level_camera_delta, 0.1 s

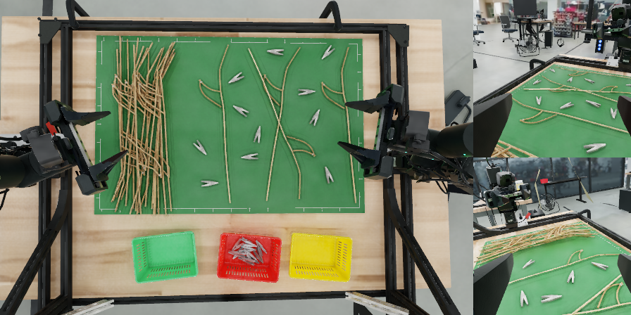R 236 505 80, -97 5 24, 25 14 96, 80. L -230 509 60, 91 8 42, 42 0 -91, 80. Camera 703, 3 100 3, 100 -3 0

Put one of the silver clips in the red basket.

R500500501500501497500
